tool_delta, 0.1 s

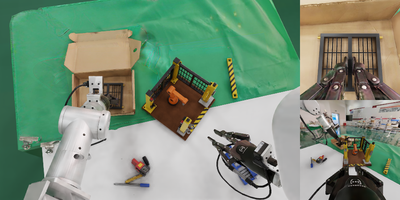R 226 881 172, -60 57 56, 68 0 74, 28. L -173 969 350, 0 87 49, 100 0 -1, 8. Camera 988, 0 94 33, 100 0 0

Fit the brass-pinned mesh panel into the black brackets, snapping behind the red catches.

R500500500500500500501 L507500486500500500492
